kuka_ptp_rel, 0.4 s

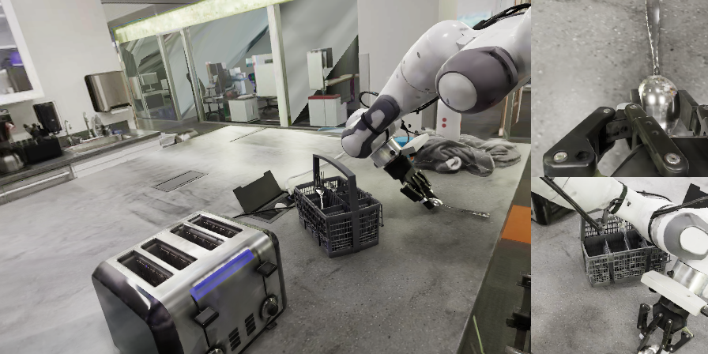R joints -19 66 -22 -64 -3 91 -34, 444 -397 21, -69 0 -72, 1 100 -1, 39. Camera 229 567 504, 62 -70 -36, -78 -62 -13

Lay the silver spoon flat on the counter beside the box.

PTP_REL {A1 -0.34, A2 -0.11, A3 0.61, A4 -0.06, A5 -0.56, A6 0.07, A7 0.23}
GRIP(0.2)
